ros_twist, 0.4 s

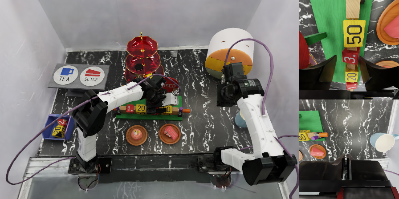R 220 -294 202, 45 -5 -89, -10 -99 0, 5. L 282 -9 63, 10 -38 -92, -99 4 -13, 61. Camera -189 3 940, 51 1 -86, -1 -100 -2

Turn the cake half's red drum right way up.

right_twist: {linear: {x: 0.000, y: 0.000, z: 0.000}, angular: {x: 0.00, y: 0.00, z: 0.00}}
right_gripper: {position: 0.004}
left_twist: {linear: {x: -0.008, y: 0.000, z: -0.034}, angular: {x: 0.00, y: 0.09, z: 0.00}}
left_gripper: {position: 0.060}
